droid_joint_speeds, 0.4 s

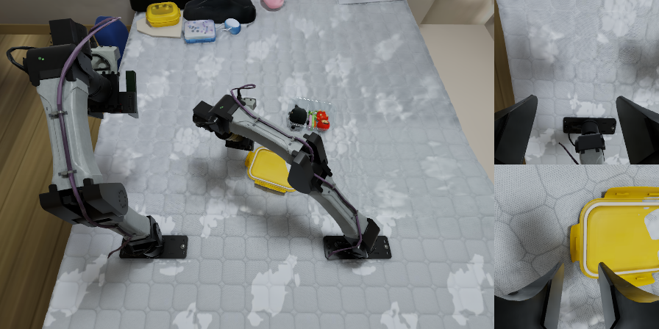R joints 56 143 142 -91 35 72, 313 30 104, 46 -35 -82, -32 -92 21, 38. L joints 12 88 112 -88 4 10, 279 363 313, 46 2 -89, 2 -100 -1, 87. Camera -169 36 889, 46 -1 -89, 0 -100 1

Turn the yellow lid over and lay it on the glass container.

[-0.02, 0.03, -0.20, 0.18, -0.01, -0.01, 0.58, 0.00, 0.00, 0.00, 0.00, 0.00, 0.00, 0.00]
